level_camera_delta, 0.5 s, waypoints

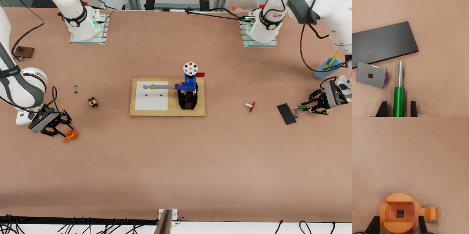R -530 910 233, 37 86 -35, -68 -1 -74, 48. L 678 922 369, -49 87 1, 0 -2 100, 31. Camera 936, 0 95 32, 100 0 0

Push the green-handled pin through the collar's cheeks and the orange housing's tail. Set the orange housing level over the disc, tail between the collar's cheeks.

R501500500500500500501 L497496500498501501500
